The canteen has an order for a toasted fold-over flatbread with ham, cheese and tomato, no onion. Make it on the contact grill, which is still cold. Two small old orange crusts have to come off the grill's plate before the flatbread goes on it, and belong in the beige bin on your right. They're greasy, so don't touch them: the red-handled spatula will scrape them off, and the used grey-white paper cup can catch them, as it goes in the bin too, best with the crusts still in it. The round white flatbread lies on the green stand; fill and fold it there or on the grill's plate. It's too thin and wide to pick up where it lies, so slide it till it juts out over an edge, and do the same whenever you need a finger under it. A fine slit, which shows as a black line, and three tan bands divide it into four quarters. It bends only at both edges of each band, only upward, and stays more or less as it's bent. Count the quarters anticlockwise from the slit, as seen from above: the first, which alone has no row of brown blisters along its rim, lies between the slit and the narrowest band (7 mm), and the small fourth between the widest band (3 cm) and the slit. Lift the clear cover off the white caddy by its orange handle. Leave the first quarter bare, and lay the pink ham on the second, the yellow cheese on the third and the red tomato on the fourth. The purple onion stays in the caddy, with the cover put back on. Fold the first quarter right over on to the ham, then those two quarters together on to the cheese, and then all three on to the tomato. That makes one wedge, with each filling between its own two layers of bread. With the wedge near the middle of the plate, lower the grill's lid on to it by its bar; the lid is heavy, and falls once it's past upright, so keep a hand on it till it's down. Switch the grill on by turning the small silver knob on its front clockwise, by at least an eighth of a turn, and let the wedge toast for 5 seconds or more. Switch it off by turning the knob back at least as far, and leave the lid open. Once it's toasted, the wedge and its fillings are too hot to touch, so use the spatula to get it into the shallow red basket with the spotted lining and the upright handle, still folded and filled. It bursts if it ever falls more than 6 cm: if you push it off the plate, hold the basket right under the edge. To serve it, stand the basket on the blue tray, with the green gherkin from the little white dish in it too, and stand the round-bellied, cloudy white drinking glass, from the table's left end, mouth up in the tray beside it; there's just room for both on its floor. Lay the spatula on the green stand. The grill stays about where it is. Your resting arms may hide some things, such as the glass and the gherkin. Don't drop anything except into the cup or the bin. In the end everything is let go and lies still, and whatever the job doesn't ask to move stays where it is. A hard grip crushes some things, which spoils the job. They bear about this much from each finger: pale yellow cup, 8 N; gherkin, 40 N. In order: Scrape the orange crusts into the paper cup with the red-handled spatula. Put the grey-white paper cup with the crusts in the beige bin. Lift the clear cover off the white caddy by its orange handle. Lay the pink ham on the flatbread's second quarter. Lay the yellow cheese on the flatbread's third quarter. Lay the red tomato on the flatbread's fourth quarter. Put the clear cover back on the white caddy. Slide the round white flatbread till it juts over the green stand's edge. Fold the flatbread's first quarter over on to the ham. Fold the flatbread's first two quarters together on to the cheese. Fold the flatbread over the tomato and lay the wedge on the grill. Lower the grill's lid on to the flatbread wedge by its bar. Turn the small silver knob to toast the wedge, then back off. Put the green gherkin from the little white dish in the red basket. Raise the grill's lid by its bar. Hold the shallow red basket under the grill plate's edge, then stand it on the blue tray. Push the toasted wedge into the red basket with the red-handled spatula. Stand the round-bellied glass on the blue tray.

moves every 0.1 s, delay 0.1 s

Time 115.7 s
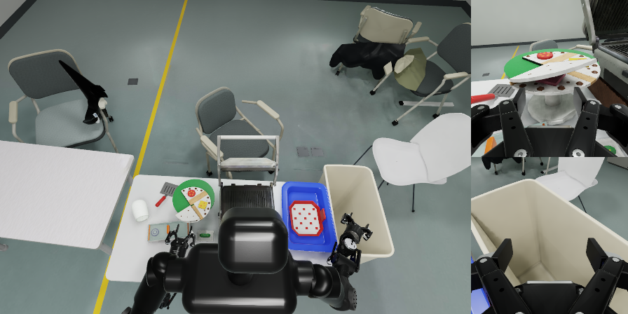C557 R670820367560543567574501433087e603769274 L448816356515518597402514512062e420765252

L501499501497495471500
L502497501497495470500
L502498500495493455500
L502498501495492449500
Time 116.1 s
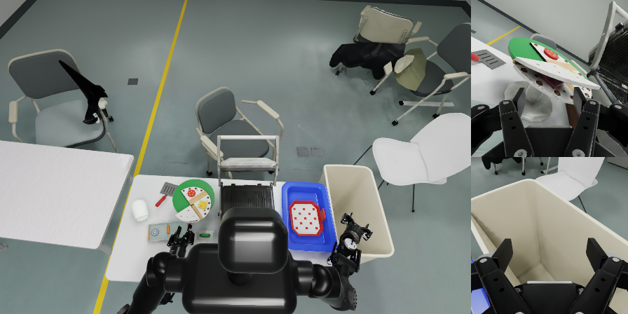C557 R670820367560543567574501433087e603769274 L448816357515519597424565499062e419765253

L502498501495491448500
L501497501495490448500
L501498499497494471500
L501498499500498493500
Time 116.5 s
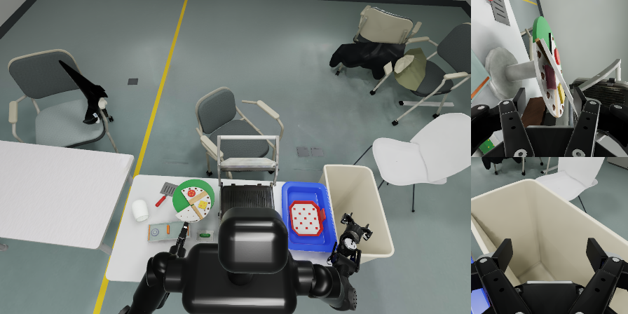C557 R670820367560543567574501433087e603769274 L448815357515518597478596486062e420765252

hold
hold
hold
hold
hold
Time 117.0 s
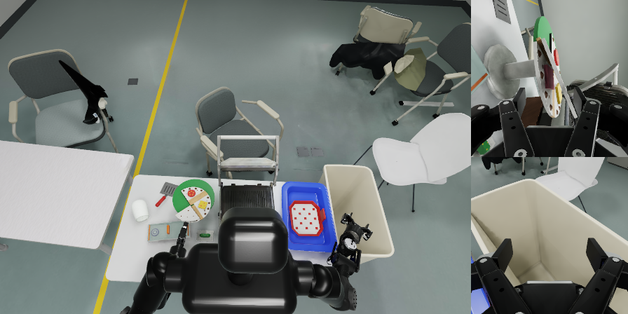C557 R670820367560543567574501433087e603769274 L448815357515517597479597486062e420765252

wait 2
L501500508
L502500515
L502500518
L501500512
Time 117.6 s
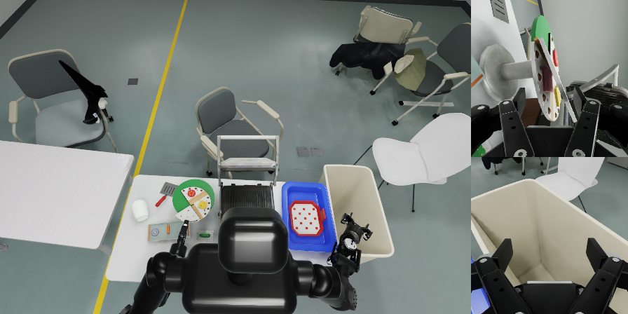C557 R670820367560543567574501433087e603769274 L449815361515517597479597486062e420767254

L502500509
L502500508
L502499508
L502499507
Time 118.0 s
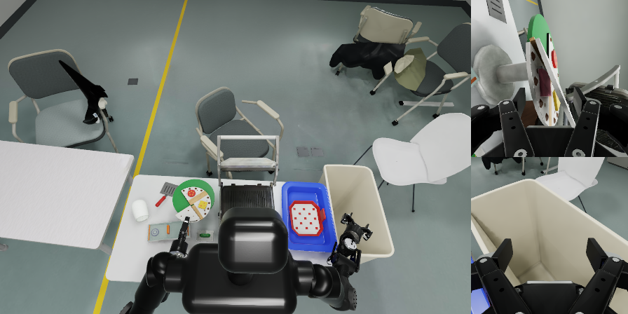C557 R670820367560543567574501433087e603769274 L450815364515517597479597486062e421769256

L502499507
L502499507
L502499507
L502499506
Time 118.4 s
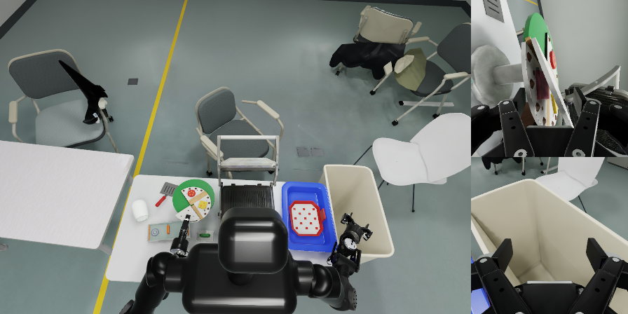C557 R670820367560543567574501433087e603769274 L450814367515517597479597486062e421770257

L501499503500500500460
L501499501500500500460
L501500501500500500460
L501500501500500500470
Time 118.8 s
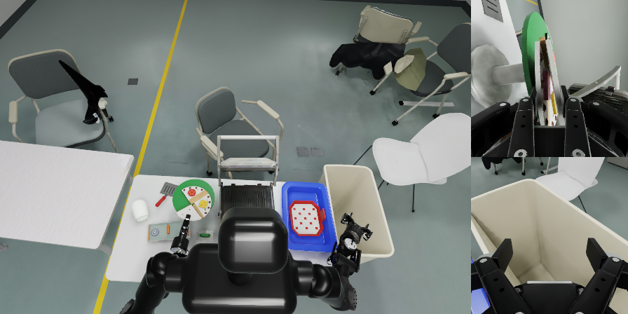C557 R670820367560543567574501433087e603769274 L450814367515517597479597486018e421770258

L500500501500501500482
L500500501500501500483
L499500500500500501483
hold
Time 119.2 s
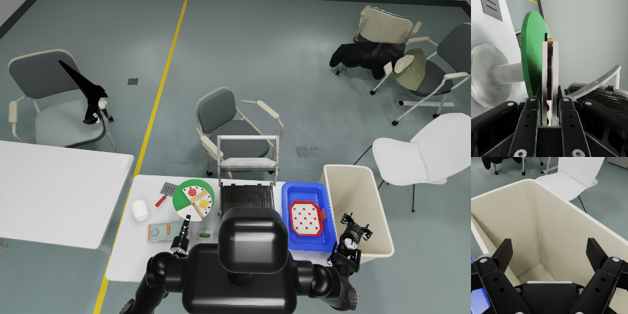C557 R670820367560543567574501433087e603769274 L451814368515517597479597486018e421770258

hold
hold
hold
L498498501497504503490
L495497502495509506490
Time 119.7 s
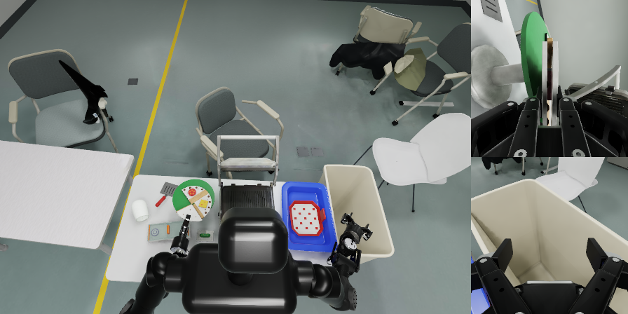C557 R670820367560543567574501433087e603769274 L450814368517519597478596485018e418768259

L492495502495513509490
L490494502494515511490
L490494503494515512490
L491494504496515513490
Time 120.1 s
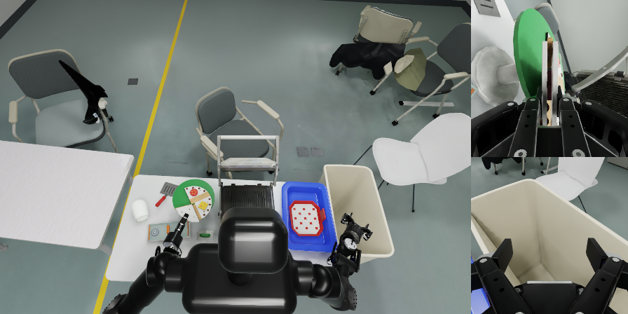C557 R670820367560543567574501433087e603769274 L447812369532530590461591483018e407761262

L491494505496515513490
L491494505496515513490
L492494506497515513490
L493494506498515513490
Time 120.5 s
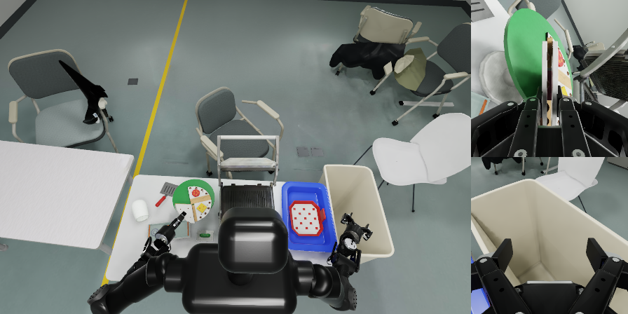C557 R670820367560543567574501433087e603769274 L445811370544542579443581489018e397753269

L493494506499515514490
L493495507500515514490
L493495507500514514490
L494495507501514514490
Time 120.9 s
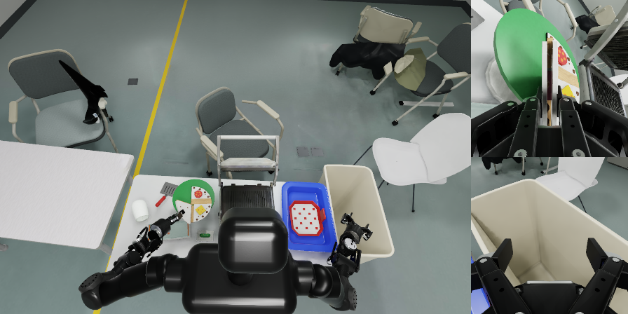C557 R670820367560543567574501433087e603769274 L443809372551552568427569503018e392746277

L495495506502514514490
L495495506502514514490
L496495506503514514490
L497495506504514514490
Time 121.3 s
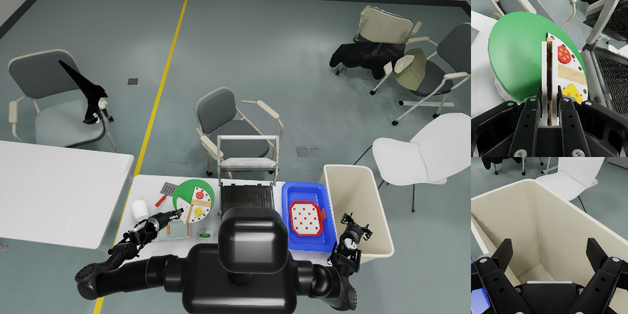C557 R670820367560543567574501433087e603769274 L442808374553561559417552521018e389741283

L497496506504514513490
L497496506505514513490
L497496505506514513490
L498496504506514512490
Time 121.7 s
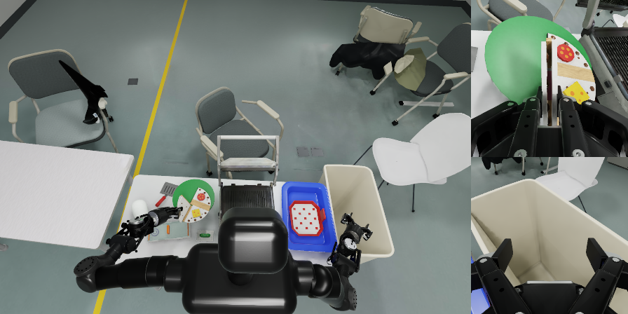C557 R670820367560543567574501433087e603769274 L441807375553567553416533542018e388738288

L499496503506513512490
L500496503507512513490
L502496501508513512490
L502496501509513511490
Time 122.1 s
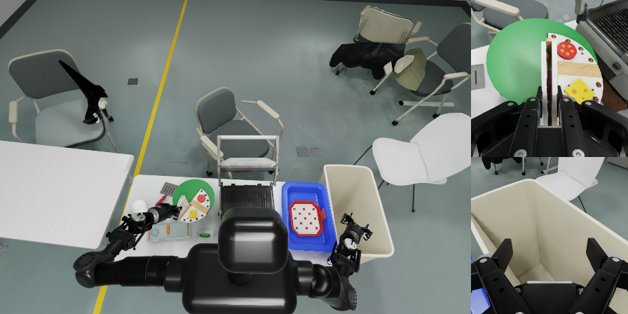C557 R670820367560543567574501433087e603769274 L441806376549571551421512560018e387736290

L501497500510513511490
L502497499510513511490
L502498498509512511490
L502498499510512510490
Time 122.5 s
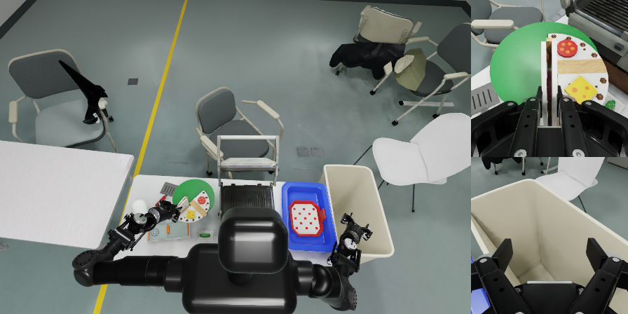C557 R670820367560543567574501433087e603769274 L441806376547571553433490573018e387734291

L501499498512511510490
L500501496513510510490
L501502494513509510490
L501502494513507510490
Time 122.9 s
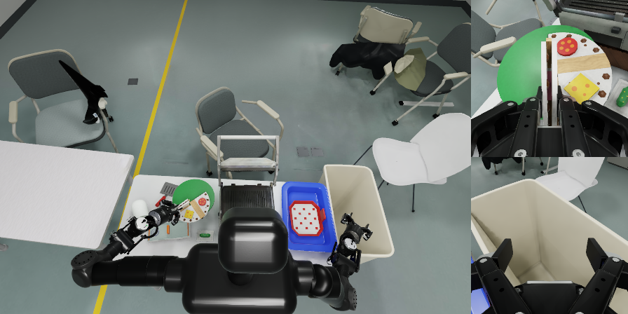C557 R670820367560543567574501433087e603769274 L441805375545566560448466578018e386732289

L501502493513506510490
L501503492514506510490e500497496
L502504492515506509490
L501503494515506509490
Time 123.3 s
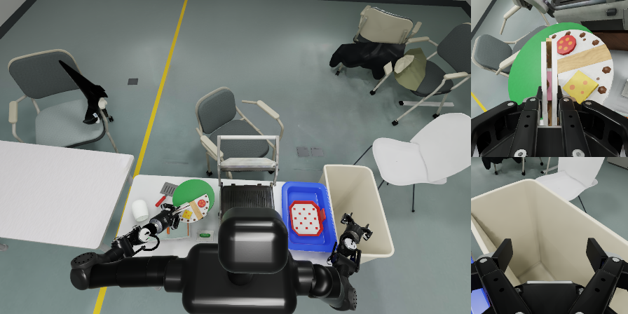C557 R670820367560543567574501433087e603769274 L441806373542558570462441572018e386733287

L502505493515504508490
L502506492515503508490
L503507491516502508490
L503507493515500507490
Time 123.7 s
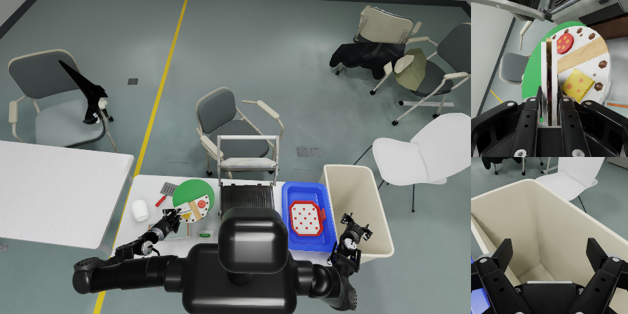C557 R670820367560543567574501433087e603769274 L442807371540544580475421556018e388737284

L502506495508499504490
L502505496507499503490
L501504497509500504490
L502506496509500504490
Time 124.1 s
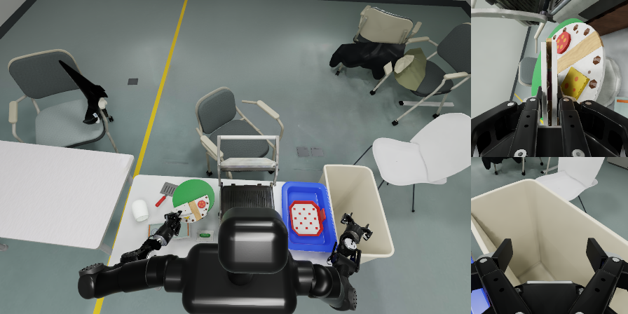C557 R670820367560543567574501433087e603769274 L442809369537535586480413544018e390744280

L501504497507499504490e510517486
L501504497507499503490e512518483
L502508494507499504490
L501506496505499502490
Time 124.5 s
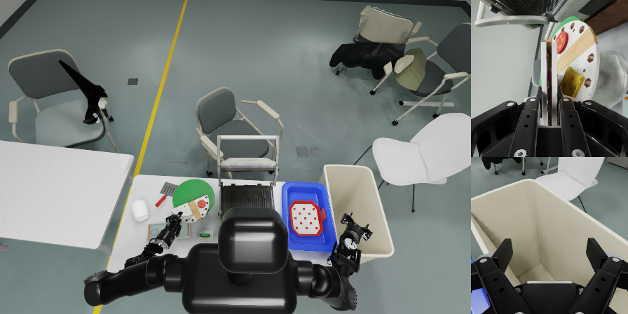C557 R670820367560543567574501433087e603769274 L443810368535526590486407533018e393750276

L501502499
Le503503494
Le503502494
L501502498
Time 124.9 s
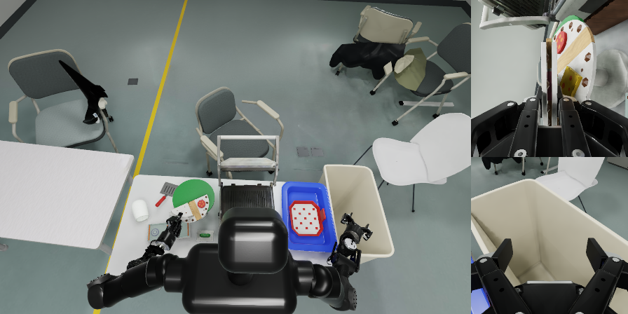C557 R670820367560543567574501433087e603769274 L443810368534524591485406531018e395752275

L501502499
hold
hold
hold
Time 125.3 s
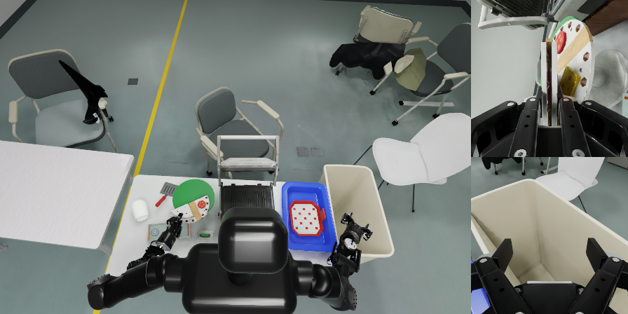C557 R670820367560543567574501433087e603769274 L443811368535525591485406531018e395752274

hold
hold
hold
L500500499499500500514
L500500500500500500511
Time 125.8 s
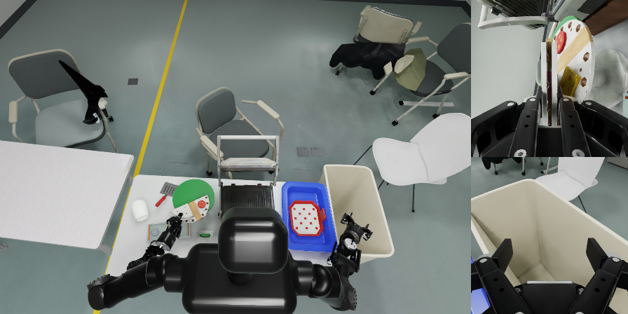C557 R670820367560543567574501433087e603769274 L443811367535525590485406532019e395752274

L499500500500500500508
hold
hold
hold
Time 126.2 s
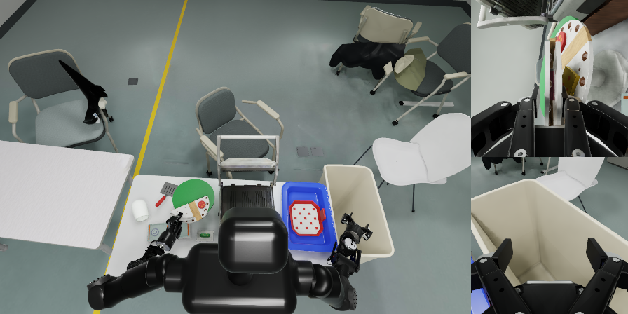C557 R670820367560543567574501433087e603769274 L443811367535525590485406532028e395752274

L498498491501499500500
L496497483501498500500
L496500484
L499504487501495501500e515509476
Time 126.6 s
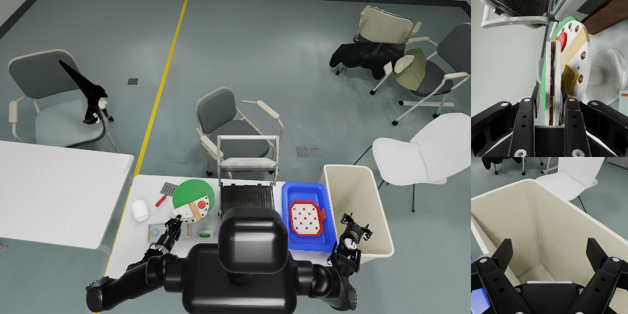C557 R670820367560543567574501433087e603769274 L442810363533524591485406531028e396752270

L502506490503492501500e524519471
L506512486501491498500
L503508491501493499500
L502505495501496500500
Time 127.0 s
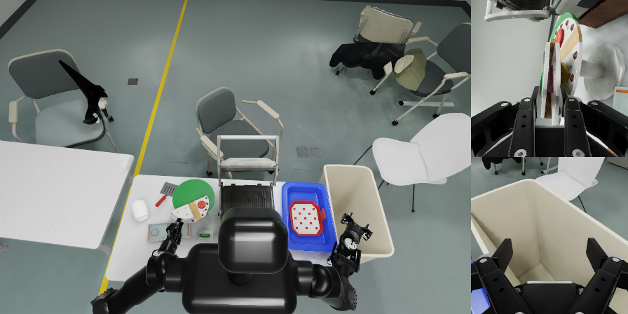C557 R670820367560543567574501433087e603769274 L442812360523520595483405525028e403757263

L501504496501497500500e519509483
L501504495501496500500e523511480
L503509491499495499500
L502507493500495500500
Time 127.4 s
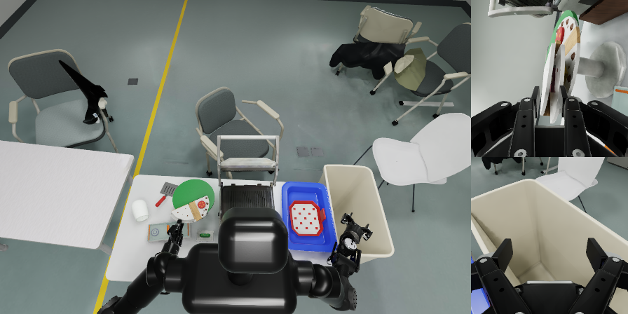C557 R670820367560543567574501433087e603769274 L443813358519519597482404522028e409760257

L501505495501495500500e521509487
L502504497497494478540e523508486
L502505497493492456540
L500503498494491451537
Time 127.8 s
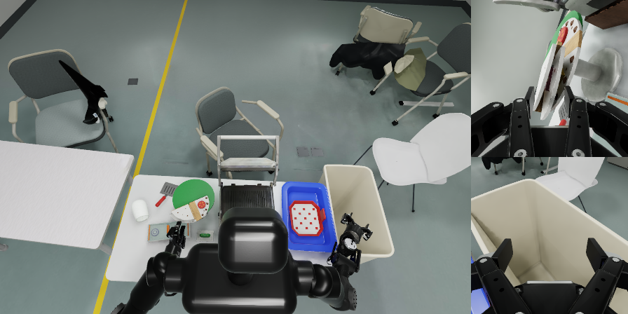C557 R670820367560543567574501433087e603769274 L443814357515517597450416522060e415763253

L500503499494491452518
L501502499493492452507e510503495
L502501499494493451500e505502497
L503500499495492451500
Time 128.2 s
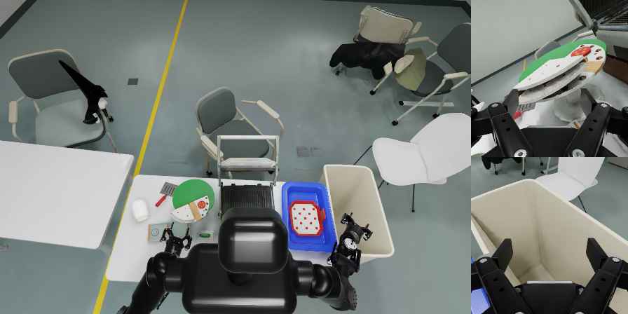C557 R670820367560543567574501433087e603769274 L443814357515517597405476519077e417763252

L502501499494492452500
L502500500495493452500
L503498501496493451500
L502498501495492450500
